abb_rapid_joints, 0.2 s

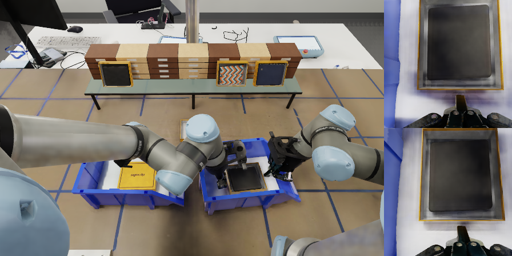R joints 70 -94 142 -129 -72 -118, 348 -268 58, -4 34 -94, 99 11 -1, 0. L joints -127 -110 -119 -30 79 46, 331 -107 59, 2 -28 -96, -99 -11 1, 0. Camera 0 0 759, 62 0 -78, 0 -100 0
T_ROB_R: MoveAbsJ [69.8,-93.5,141.6,-129.4,-72.0,-117.8], vmax, fine, tool0;
T_ROB_R: g_MoveTo 0.0;
T_ROB_L: MoveAbsJ [-127.2,-110.3,-119.2,-29.8,79.0,46.1], vmax, fine, tool0;
T_ROB_L: g_MoveTo 0.0;

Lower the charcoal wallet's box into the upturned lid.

T_ROB_R: MoveAbsJ [71.0,-93.2,141.9,-130.3,-71.8,-116.6], vmax, fine, tool0;
T_ROB_L: MoveAbsJ [-127.8,-111.3,-118.2,-29.7,79.1,45.4], vmax, fine, tool0;
